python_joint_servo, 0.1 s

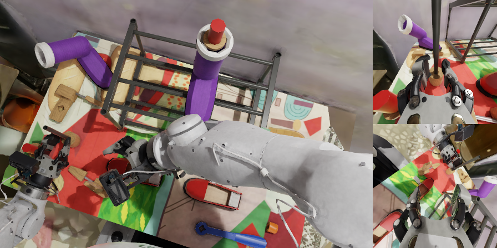R joints -154 97 131 -94 -33 -13 -19, 238 177 210, -33 68 -66, 65 67 37, 82. L joints -63 50 113 -76 49 4 62, 262 385 87, 100 -9 3, -9 -100 1, 27. Camera 221 -5 960, 21 7 -98, 30 -95 0
right.servo_j([-2.693, 1.685, 2.290, -1.648, -0.575, -0.227, -0.327])
right.gripper.move(0.082)
left.servo_j([-1.103, 0.875, 1.974, -1.326, 0.861, 0.065, 1.086])
left.gripper.move(0.027)

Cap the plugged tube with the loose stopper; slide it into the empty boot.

right.gripper.move(0.081)
left.servo_j([-1.078, 0.875, 1.974, -1.320, 0.863, 0.063, 1.121])
left.gripper.move(0.028)
